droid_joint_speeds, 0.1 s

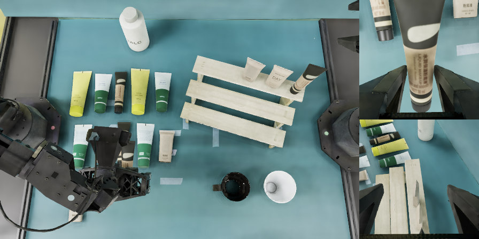R joints -24 -54 27 0 58 0, 90 -254 404, 33 80 -50, 92 -39 0, 62. L joints -32 4 23 18 66 -125, -126 147 108, 26 -12 -96, -8 -99 10, 26. Camera -173 -2 778, 27 3 -96, 2 -100 -3

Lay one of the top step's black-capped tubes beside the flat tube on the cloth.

[0.00, 0.00, 0.00, 0.00, 0.00, 0.00, 0.00, -0.06, -0.03, 0.11, -0.22, -0.14, 0.02, 0.80]
